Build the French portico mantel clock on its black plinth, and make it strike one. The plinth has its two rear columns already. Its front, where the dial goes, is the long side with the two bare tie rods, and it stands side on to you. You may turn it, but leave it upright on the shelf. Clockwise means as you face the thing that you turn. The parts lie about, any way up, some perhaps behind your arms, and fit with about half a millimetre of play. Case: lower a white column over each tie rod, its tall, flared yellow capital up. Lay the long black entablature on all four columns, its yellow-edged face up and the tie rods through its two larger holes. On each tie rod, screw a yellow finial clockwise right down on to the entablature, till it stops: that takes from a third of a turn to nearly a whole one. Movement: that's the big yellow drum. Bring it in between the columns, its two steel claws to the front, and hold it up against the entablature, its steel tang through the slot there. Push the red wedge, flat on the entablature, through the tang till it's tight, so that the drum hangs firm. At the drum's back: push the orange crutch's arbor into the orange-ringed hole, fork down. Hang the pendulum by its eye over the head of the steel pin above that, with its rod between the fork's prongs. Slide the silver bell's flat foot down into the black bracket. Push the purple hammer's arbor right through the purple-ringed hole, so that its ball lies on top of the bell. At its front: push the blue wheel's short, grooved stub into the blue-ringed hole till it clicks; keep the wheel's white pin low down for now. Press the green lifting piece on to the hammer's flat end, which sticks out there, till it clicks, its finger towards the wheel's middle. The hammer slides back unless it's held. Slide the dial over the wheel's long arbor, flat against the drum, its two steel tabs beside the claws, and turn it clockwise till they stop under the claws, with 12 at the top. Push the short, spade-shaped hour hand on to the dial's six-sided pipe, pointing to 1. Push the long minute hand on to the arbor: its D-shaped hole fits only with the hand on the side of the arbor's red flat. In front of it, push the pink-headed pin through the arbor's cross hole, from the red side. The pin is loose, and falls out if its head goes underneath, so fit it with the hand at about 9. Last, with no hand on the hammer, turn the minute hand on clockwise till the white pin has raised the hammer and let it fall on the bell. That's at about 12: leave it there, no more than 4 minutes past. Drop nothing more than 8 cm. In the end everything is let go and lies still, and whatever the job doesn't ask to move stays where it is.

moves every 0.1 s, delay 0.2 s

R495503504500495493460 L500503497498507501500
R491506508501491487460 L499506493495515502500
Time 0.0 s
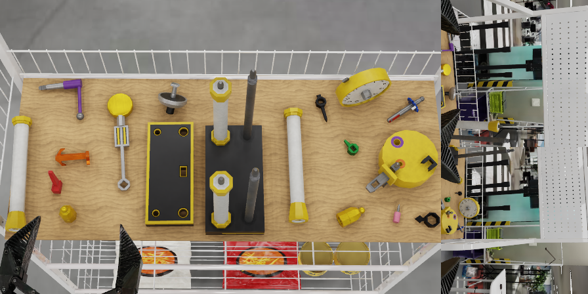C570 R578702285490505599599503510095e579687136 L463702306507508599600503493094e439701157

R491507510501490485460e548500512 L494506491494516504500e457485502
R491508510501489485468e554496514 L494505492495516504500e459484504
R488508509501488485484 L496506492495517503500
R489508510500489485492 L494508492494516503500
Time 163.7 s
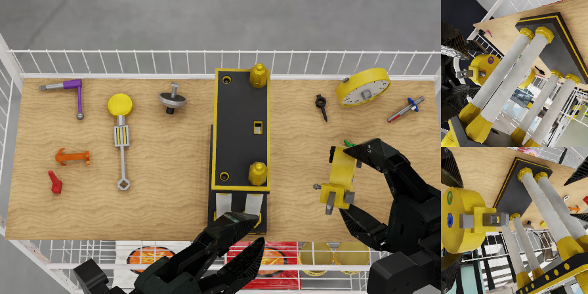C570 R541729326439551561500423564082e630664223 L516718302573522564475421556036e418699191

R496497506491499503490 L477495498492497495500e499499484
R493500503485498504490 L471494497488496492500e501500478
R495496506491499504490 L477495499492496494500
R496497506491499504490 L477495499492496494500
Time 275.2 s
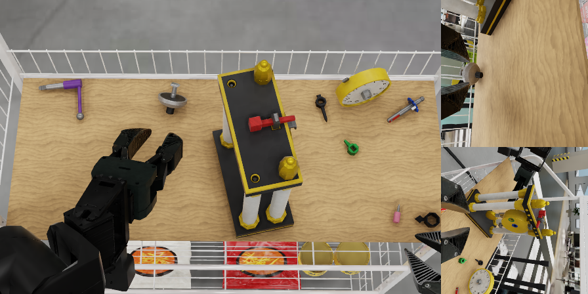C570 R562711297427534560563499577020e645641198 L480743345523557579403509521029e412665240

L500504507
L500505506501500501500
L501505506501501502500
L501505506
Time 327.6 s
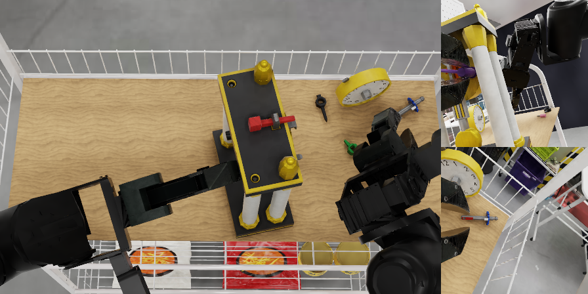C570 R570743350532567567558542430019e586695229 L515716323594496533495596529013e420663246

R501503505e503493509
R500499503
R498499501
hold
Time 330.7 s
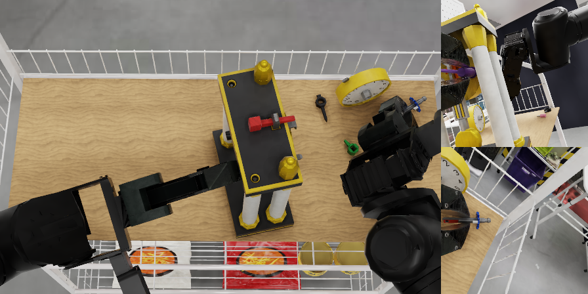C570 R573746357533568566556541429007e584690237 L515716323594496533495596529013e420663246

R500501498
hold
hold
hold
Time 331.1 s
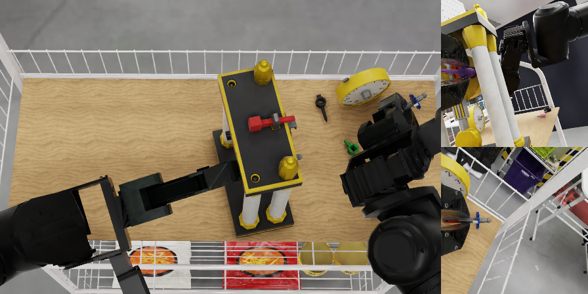C570 R572743357533567566557542429007e586690236 L515716323594496533495596529013e420663246

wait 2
R500489498501499497500
R498478496502498494500
R493480494503496489500
R491487491504495484500
R490492488504495482500
R490492488503495482500
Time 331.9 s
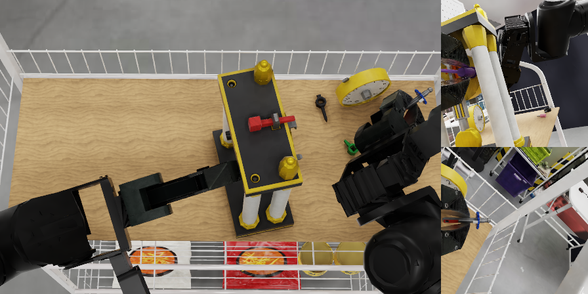C570 R572736355539560570564537433007e588690235 L515716323594496533495596529013e420663246

R490492488503495482500
R491492488504495482500
R491493488504495483500
R491493488504495483500
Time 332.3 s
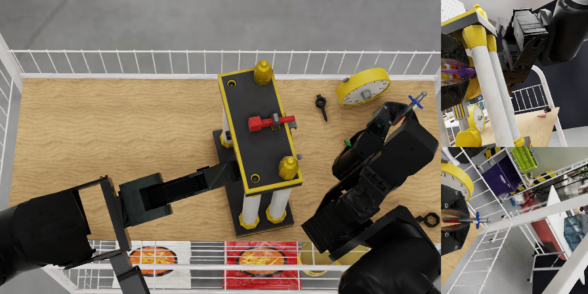C570 R569731350549543576576522439007e589691233 L515716323594496533495596529013e420663246

R491492488504495482500
R491492488503495482500
R491492489503495482500e498507490
R491490489504495482500e497509488
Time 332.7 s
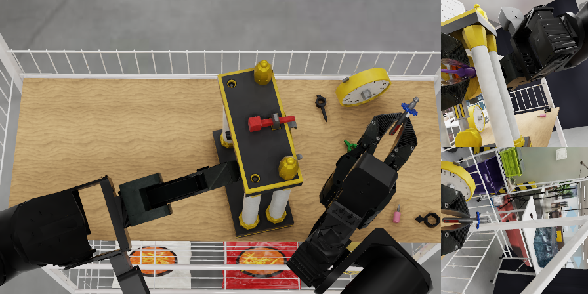C570 R566727345552524582584505445007e590692232 L515716323594496533495596529013e420663246

R492495487503496483500
R492493488503496482500
R492492489504496482500
R491490490504495482500e501507488
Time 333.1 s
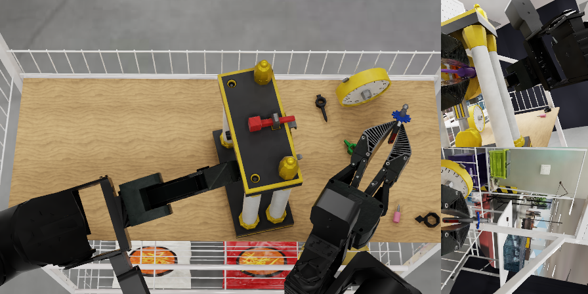C570 R563723340550504586586485451007e590694228 L515716323594496533495596529013e420663246

R492492490503495482500e501508485
R494496488503497484500
R493495493504496483500
R492497496504495482500
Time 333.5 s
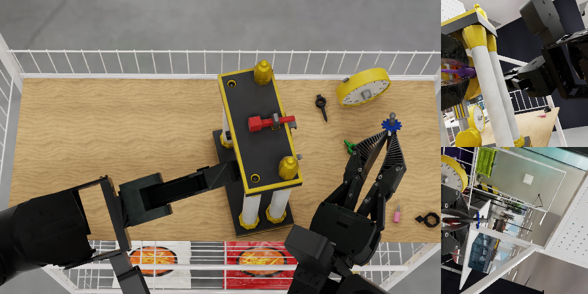C570 R560718336543485589582465455007e591696225 L515716323594496533495596529013e420663246

R493498499504496481500e497505493
R493500501504496481500e495507491
R496504501502497483500
R496502502503497482500
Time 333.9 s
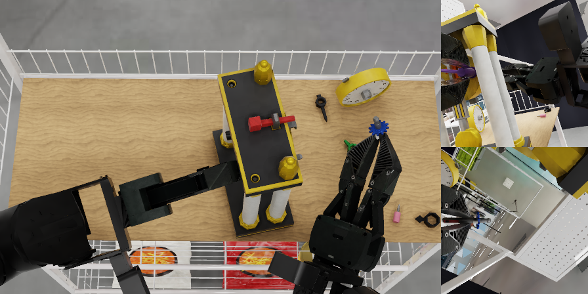C570 R556716334529467590573448457007e592696224 L515716323594496533495596529013e420663246

R493499502504496481500
R493500502504496481500e500501499
R493500502504495482500e500502497
R496503501503497483500
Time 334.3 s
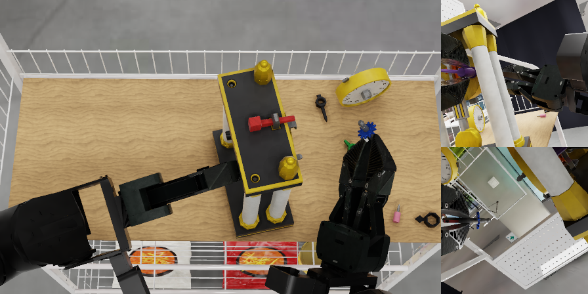C570 R553715334514455588560432456007e592696224 L515716323594496533495596529013e420663246

R495501502503497482500
R493500502504496481500
R493500502504495481500
R493501502504496482500
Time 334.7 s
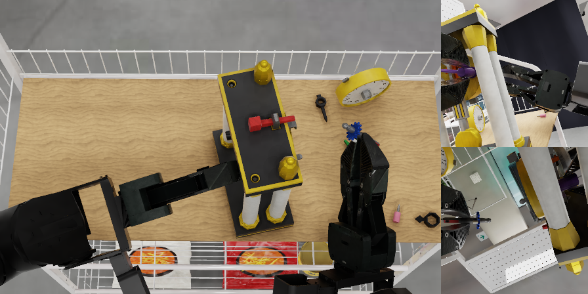C570 R549715334496448585543422455007e593696225 L515716323594496533495596529013e420663246

R493499502504496482500e505497502
R492499502504496481500e506497501
R497500503504497482500
R494500503504496482500
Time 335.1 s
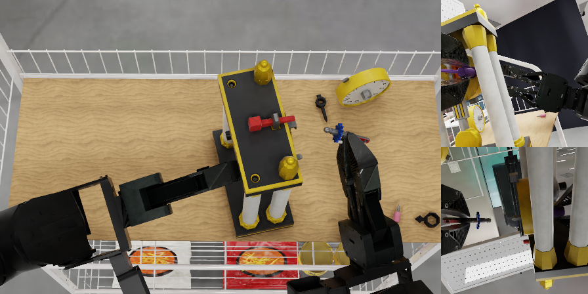C570 R545715334475446580524416451007e595693227 L515716323594496533495596529013e420663246

R490500501503496484500
R488500500503497486500
R491499500502498492500
R493499501501495498500
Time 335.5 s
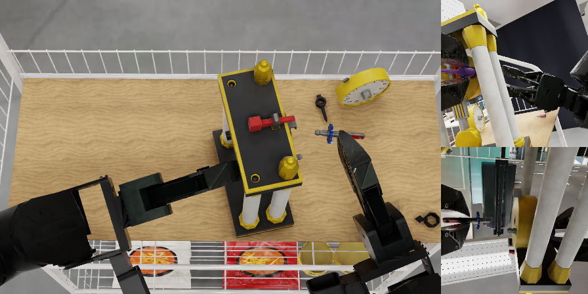C570 R542715335458450575505416447007e598691228 L515716323594496533495596529013e420663246

R491500501500493500500
R492499503500494499500
R495499502500496499500
R496499502500496500500
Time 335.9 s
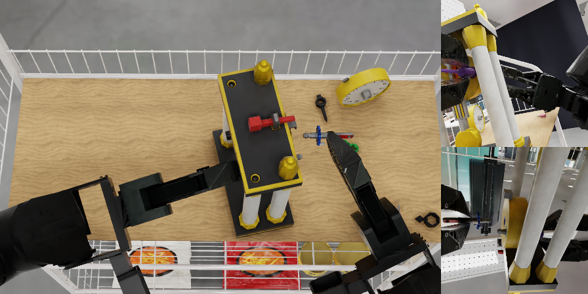C570 R539715334450451571506416446007e598690230 L515716323594496533495596529013e420663246

R493500501500494500500
R492500502500494500500
R494500502500495500500
R497500501
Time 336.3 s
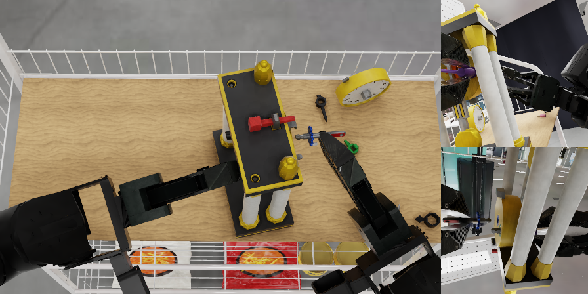C570 R536715335445451567510416447007e597688233 L515716323594496533495596529013e420663246

hold
hold
hold
R498499501
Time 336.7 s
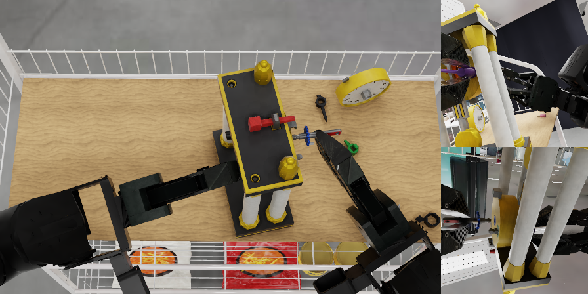C570 R535715335443451566512416447007e595688234 L515716323594496533495596529013e420663246

R497498502
R495499501
R493500499
R493500499
R492501498
R491501498
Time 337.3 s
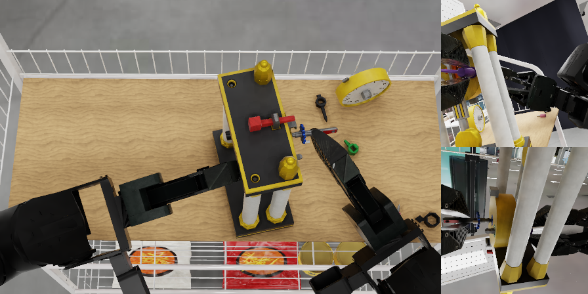C570 R533715335443451565512416447007e595688234 L515716323594496533495596529013e419663246

R490501497
R500500500500500500500
hold
hold
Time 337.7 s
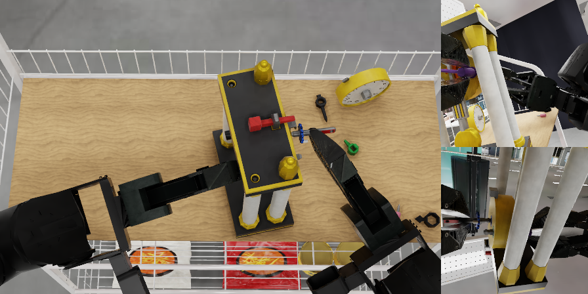C570 R533715335443451566510416447007e595688234 L515716323594496533494596529013e419663246

hold
R500500499
R501501499500499502500
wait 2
R500500501
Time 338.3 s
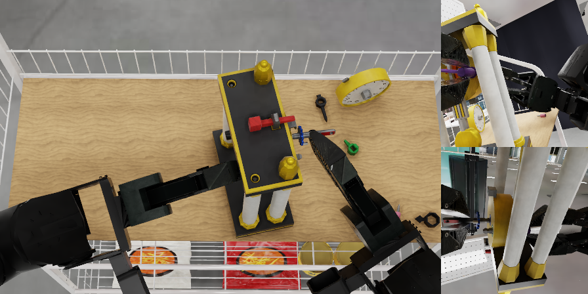C570 R533715335443450565513416447007e594688234 L515716323594496533494596529013e419663246

R498499500
R495500499
R492500499
R500500500
